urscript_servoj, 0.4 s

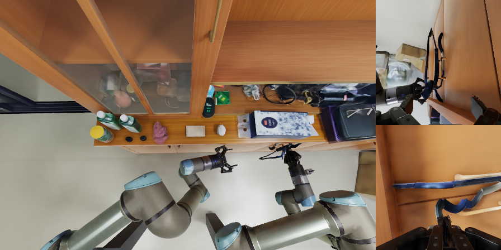R joints 19 -12 101 -229 -19 238, 542 -705 -109, 97 7 -21, -22 9 -97, 5. L joints 34 -16 83 -226 -111 9, 489 -363 -71, 19 -92 -35, 98 20 0, 88. Camera 405 -87 926, 27 -1 -96, -2 -100 1
servoj([0.3236, -0.2081, 1.7555, -3.9895, -0.3251, 4.1503]) # right
rq_move(240) # right
servoj([0.5881, -0.2768, 1.4519, -3.9470, -1.9362, 0.1505]) # left
rq_move(0) # left

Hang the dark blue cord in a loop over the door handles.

servoj([0.3709, -0.1794, 1.6782, -4.0102, -0.3569, 4.2238]) # right
rq_move(255) # right
